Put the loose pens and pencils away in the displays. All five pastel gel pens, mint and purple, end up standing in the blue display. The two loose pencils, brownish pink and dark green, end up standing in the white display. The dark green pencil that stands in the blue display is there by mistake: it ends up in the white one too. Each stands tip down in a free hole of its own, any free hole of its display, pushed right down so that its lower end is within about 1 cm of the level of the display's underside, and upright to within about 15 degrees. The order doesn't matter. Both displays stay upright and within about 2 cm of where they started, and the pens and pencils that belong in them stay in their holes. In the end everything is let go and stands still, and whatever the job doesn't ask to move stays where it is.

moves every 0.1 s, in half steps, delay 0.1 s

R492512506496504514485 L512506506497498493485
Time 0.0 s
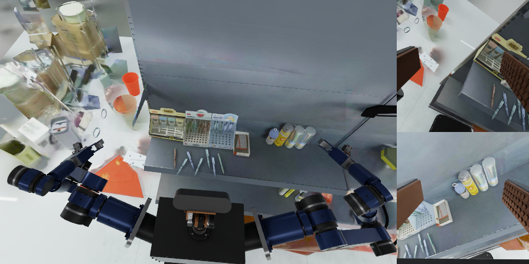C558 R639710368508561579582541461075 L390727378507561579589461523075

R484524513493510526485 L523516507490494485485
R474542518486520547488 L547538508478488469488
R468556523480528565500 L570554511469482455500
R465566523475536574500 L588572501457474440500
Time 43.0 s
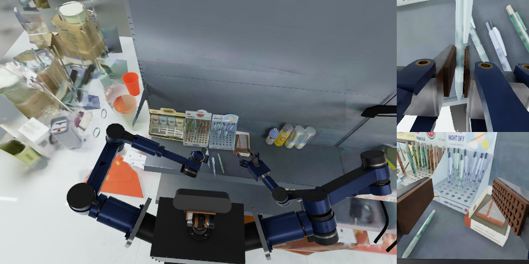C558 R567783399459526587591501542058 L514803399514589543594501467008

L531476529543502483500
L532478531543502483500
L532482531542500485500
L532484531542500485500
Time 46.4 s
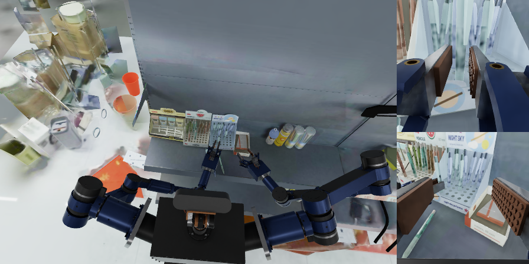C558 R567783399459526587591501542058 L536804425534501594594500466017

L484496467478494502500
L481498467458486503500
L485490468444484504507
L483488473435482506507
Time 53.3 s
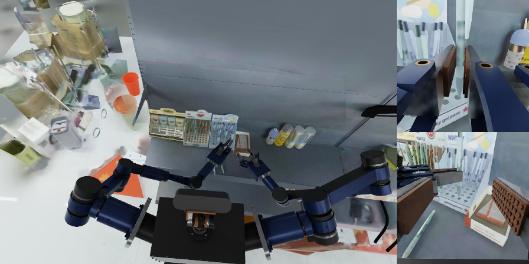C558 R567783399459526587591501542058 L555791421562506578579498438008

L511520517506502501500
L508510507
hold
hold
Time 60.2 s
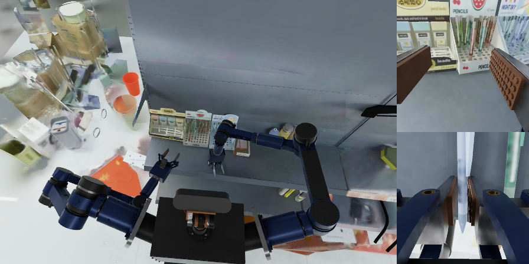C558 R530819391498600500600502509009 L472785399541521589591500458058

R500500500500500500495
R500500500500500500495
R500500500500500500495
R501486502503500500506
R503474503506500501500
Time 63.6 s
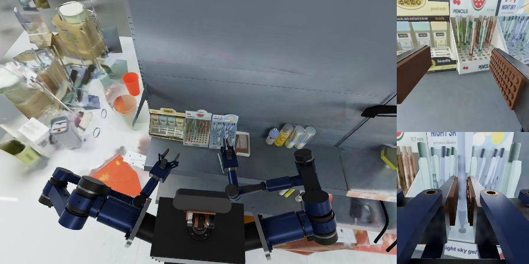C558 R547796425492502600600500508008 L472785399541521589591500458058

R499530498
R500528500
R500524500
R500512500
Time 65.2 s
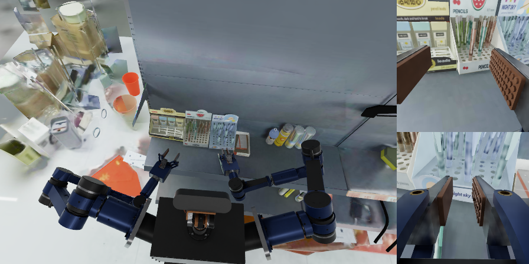C558 R546804413490539592599499511023 L472785399541521589591500458058

R497492484465498495500
R494478489461498493513
R493492485465496495513
R491480492459498494510
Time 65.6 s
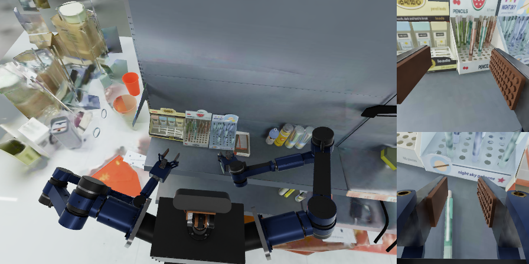C558 R544803408490565575599498515034 L472785399541521589591500458058

R493494485465498495500
R487488490458498495505
R485506471433496490505
R486506486440498492500
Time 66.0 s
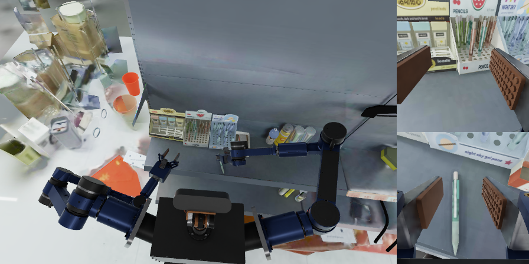C558 R542803403493588547598498518042 L472785399541521589591500458058

R488520492452498495500
R495528494473500496500
R497530497492500499500
R500518497
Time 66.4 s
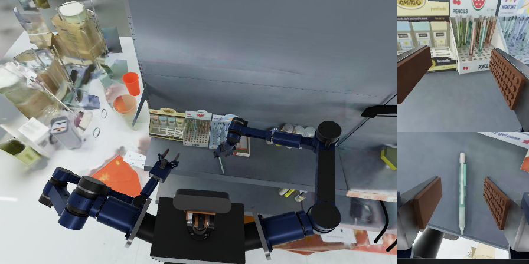C558 R540806401495598521598500519043 L472785399541521589591500458058

R503506500
hold
hold
R502508496493500498481
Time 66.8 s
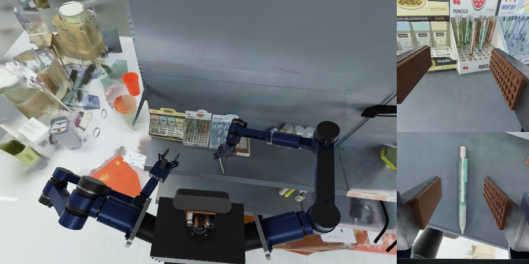C558 R540808400495598520598501519043 L472785399541521589591500458058

R504516492488500497481
R503526485479500496486
R504536479472498497500
R500536484479500499500
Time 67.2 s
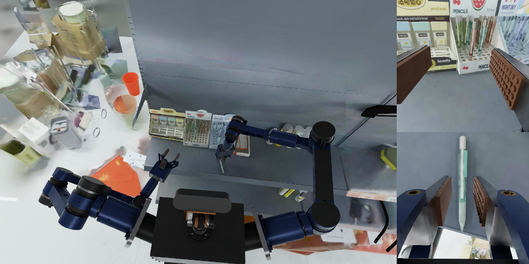C558 R541811399497600509598501520023 L472785399541521589591500458058

R501534492488502497500
R502526496
R502520499
R502514499
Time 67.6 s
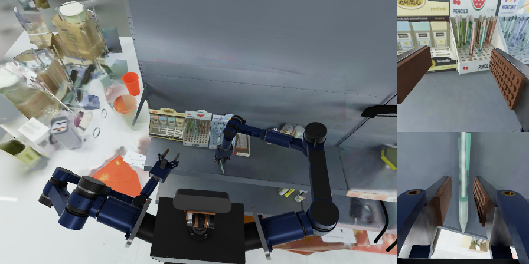C558 R541817397498600500598502519023 L472785399541521589591500458058

R502510499
R501504502
hold
hold
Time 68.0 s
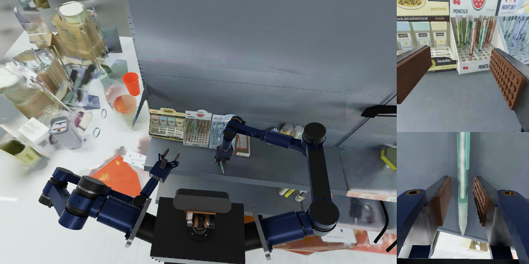C558 R541819397498600500598502519023 L472785399541521589591500458058

hold
R500504500500498500496
R500506500
R502504499500500500495
R502500499500500500493
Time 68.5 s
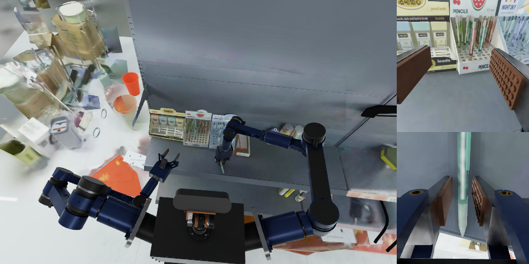C558 R541819397498600500598502520020 L472785399541521589591500458058

R500500500500500500493
R501500502500500500493
R501500502500500500495
R500500500500500500495
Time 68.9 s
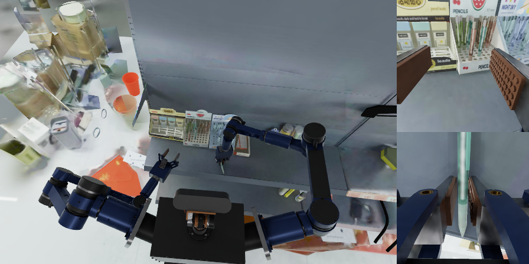C558 R541819397498600500598502520010 L472785399541521589591500458058

R500500500500500500495
R500500500500500500495
R500500500500500500495
R500500500500500500495
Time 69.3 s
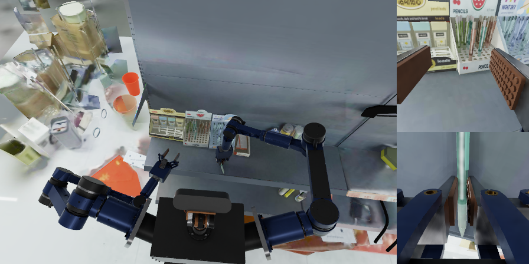C558 R541819397498600500598502520008 L472785399541521589591500458058

R498486501503500500506
R497472503507500502500
R492462509522496508500
R488456514537494514500
R485454517541492516500
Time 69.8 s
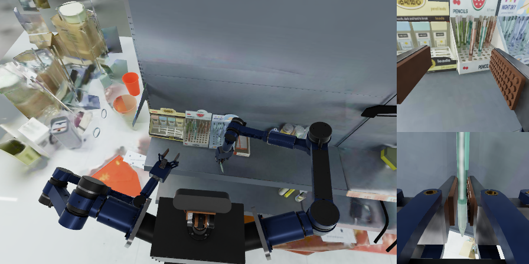C558 R539814397494599511597504522008 L472785399541521589591500458058

R482456522543492515500
R479460525544492516500
R476462524544492516500
R476466527543492515500
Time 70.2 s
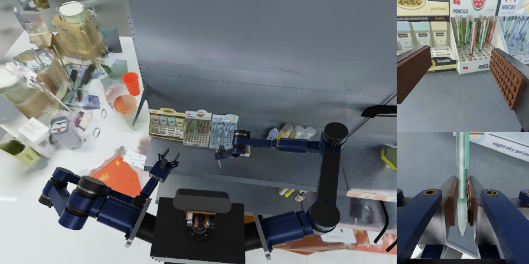C558 R534805403481589542595507529008 L472785399541521589591500458058

R472468525543490515500
R473470527541492516500
R472472525541492516500
R471474528543492515500
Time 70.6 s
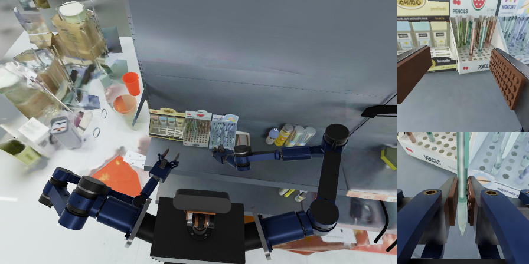C558 R529797410468568566593508536008 L472785399541521589591500458058

R471476528543492515500
R471480528541492516500
R471482528541492516500
R473488530541492516500
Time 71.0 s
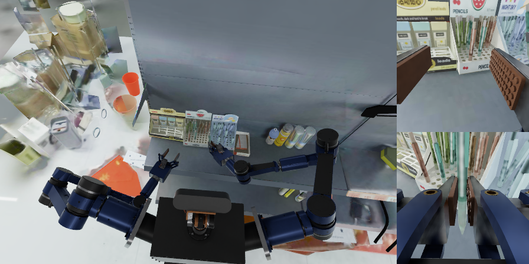C558 R523790417458539582590505544008 L472785399541521589591500458058

R474492531541494516500
R475502530537494514500
R474506528533494512500
R483514521518498506500
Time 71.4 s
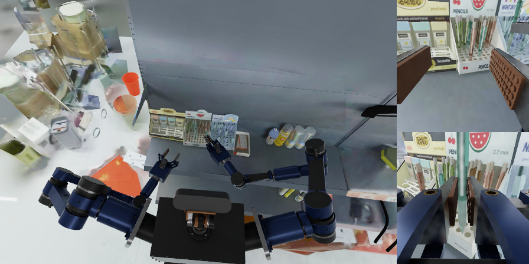C558 R517788425451508587587501549008 L472785399541521589591500458058

R489522512
R494512505
hold
hold
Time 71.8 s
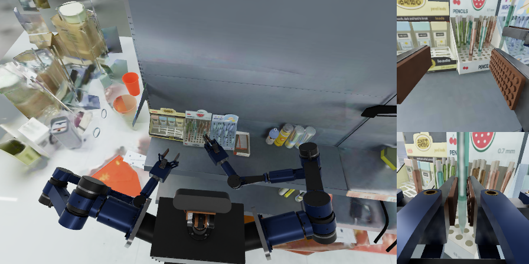C558 R515790428451503587587500549008 L472785399541521589591500458058

hold
R494508499
R492514499503500500500
R493522498
R496528498
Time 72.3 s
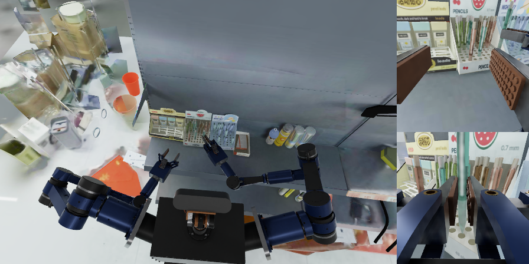C558 R514792428450502587587500550008 L472785399541521589591500458058

R500532500
R500534500
R499532498
R499528498
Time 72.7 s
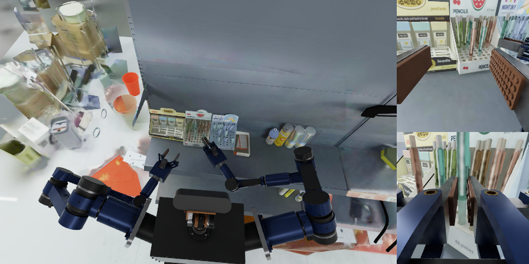C558 R514799428451501587587500549008 L472785399541521589591500458058

R500514500
R502504499
hold
hold
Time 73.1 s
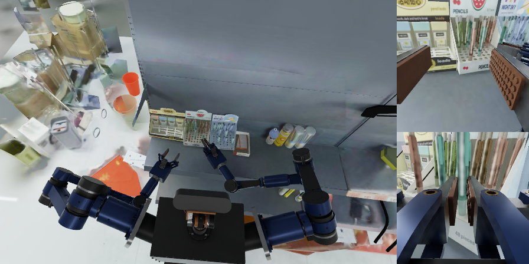C558 R514801428451501587587500549008 L472785399541521589591500458058

R499500498498500501514
R499500498500500500510
R510496484500498500507
R519494469
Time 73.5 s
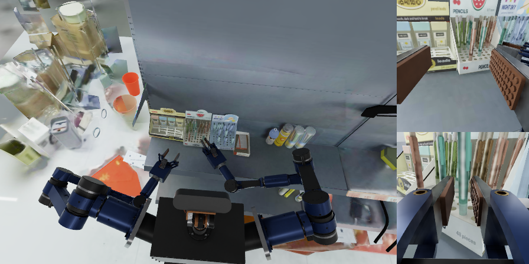C558 R514801427450501587587501550017 L472785399541521589591500458058

R536482443493500495522
R546468420487502493522
R548456426485502494537
R541452436487500493524
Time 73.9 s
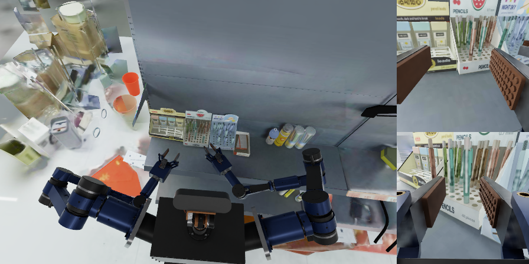C558 R521796413450509586586501550039 L472785399541521589591500458058

R529462459491500495515
R517476476495500497500
R507488489
R502496499
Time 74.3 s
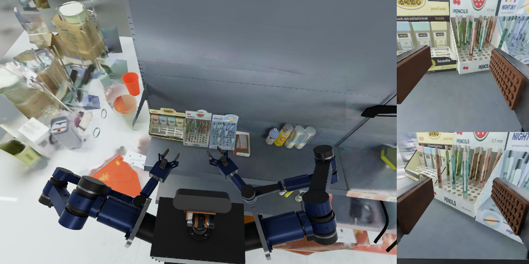C558 R526790405450516585586501550058 L472785399541521589591500458058

hold
hold
hold
hold
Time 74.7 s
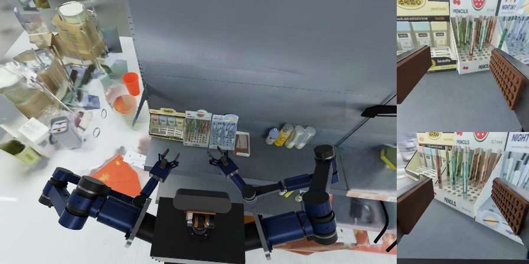C558 R526789405450516585586501550058 L472785399541521589591500458058

hold
hold
hold
hold
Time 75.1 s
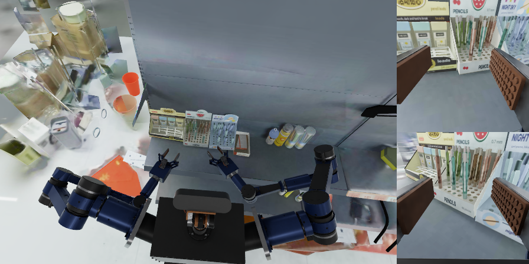C558 R526789405450516585586501550058 L472785399541521589591500458058

hold
hold
hold
hold
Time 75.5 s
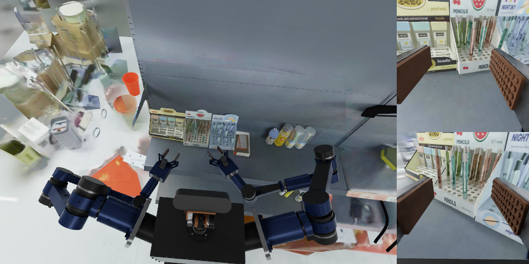C558 R526790405450516585586501550058 L472785399541521589591500458058

done
